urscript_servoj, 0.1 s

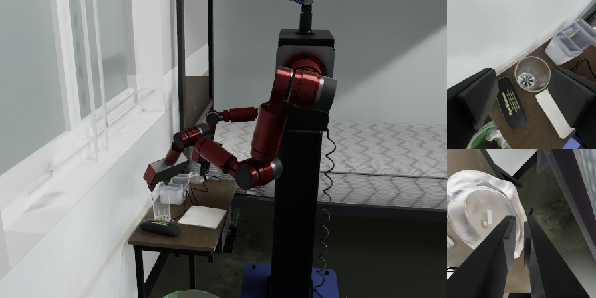R joints 129 -112 98 46 -13 -76 -136, 426 -294 25, 13 18 -97, -57 -79 -22, 8. L joints -102 -96 126 -93 -8 68 1, 511 181 178, 43 -44 -79, -63 -77 8, 55. Camera 47 1768 913, 13 -93 -34, -99 -14 0
servoj([2.2491, -1.9540, 1.7117, 0.8086, -0.2257, -1.3325, -2.3798]) # right
rq_move(228) # right
servoj([-1.7782, -1.6727, 2.1937, -1.6173, -0.1465, 1.1912, 0.0240]) # left
rq_move(75) # left

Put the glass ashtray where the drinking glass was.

servoj([2.2498, -1.9526, 1.7126, 0.7999, -0.2261, -1.3245, -2.3783]) # right
rq_move(255) # right
rq_move(77) # left
